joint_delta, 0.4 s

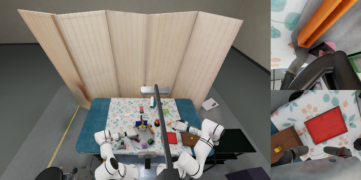R joints 58 -51 -43 -85 -104 82 1, 327 -328 184, -1 -1 -100, 52 86 -1, 32, tips 1 94 117, -11 125 144, -15 84 77, -31 79 71, -50 84 67. L joints -61 -99 33 -51 93 75 -12, 332 84 28, -44 -39 -80, 39 -89 22, 31, tips 26 95 122, 49 121 140, 39 79 81, 55 75 68, 71 79 61. Camera -112 74 1216, 70 -1 -72, -2 -100 -1

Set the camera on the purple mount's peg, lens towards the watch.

R500500500500500500500505t500500500i500499500 L448566494390494490526562t507481517i496528502
